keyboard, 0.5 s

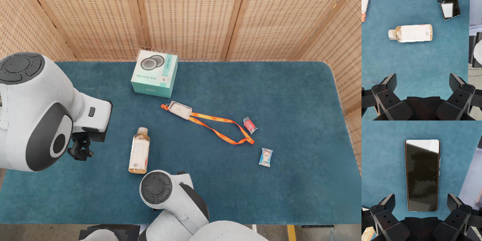R -50 833 48, 0 100 1, 24 1 -97, 85. L -240 606 186, -2 100 -2, -11 -2 -99, 85. Camera 908, 0 93 37, 100 0 0

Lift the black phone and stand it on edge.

R> f9
